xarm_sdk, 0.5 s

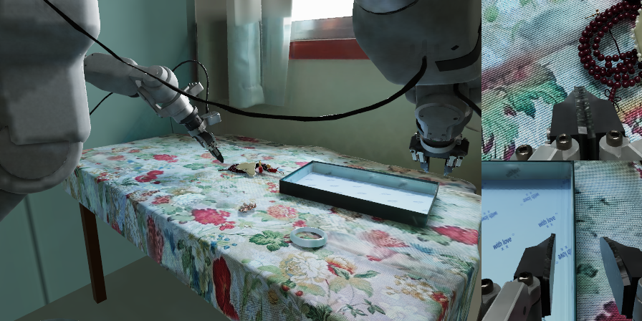R 598 -496 110, 73 12 -67, 17 -99 0, 32. L 505 73 32, 55 -16 -82, -27 -96 1, 0. Camera -150 -669 327, 68 68 -29, 71 -71 0
right.set_servo_cartesian([597.6, -496.4, 110.3, 179.6, -47.8, 10.2])
right.set_gripper_position(270)
left.set_servo_cartesian([504.7, 73.2, 32.2, 179.2, -35.1, -15.1])
left.set_gripper_position(0)

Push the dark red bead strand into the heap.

right.set_servo_cartesian([597.5, -496.3, 110.2, 179.7, -47.8, 10.1])
right.set_gripper_position(272)
left.set_servo_cartesian([513.2, 58.5, 10.3, 179.7, -34.9, -14.7])
